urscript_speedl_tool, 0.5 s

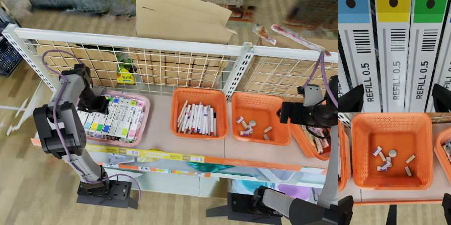R 434 605 315, 3 89 46, 99 2 -11, 90. L -301 803 426, 7 100 -1, 98 -7 -16, 71. Camera 909, 2 88 47, 100 -2 0

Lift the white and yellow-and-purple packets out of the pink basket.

speedl(in_tool([0.000, 0.000, 0.000, 0.00, 0.00, 0.00]), a=5) # right
rq_move(0) # right
speedl(in_tool([0.000, -0.003, 0.001, 0.00, 0.00, -0.01]), a=5) # left
rq_move(125) # left
